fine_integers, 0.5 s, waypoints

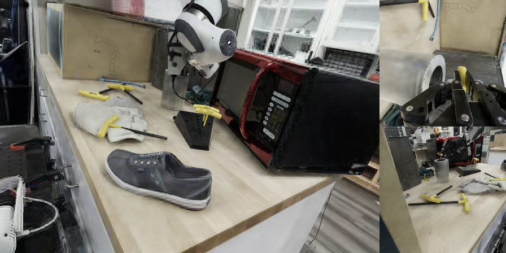R 667 128 196, 14 94 -31, 3 31 95, 14. Camera 147 -654 305, 60 71 -38, 80 -58 18
66672,12808,19580,1578,24658,17818,1365

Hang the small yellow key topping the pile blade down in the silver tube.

66221,12729,18018,1716,24693,17663,44
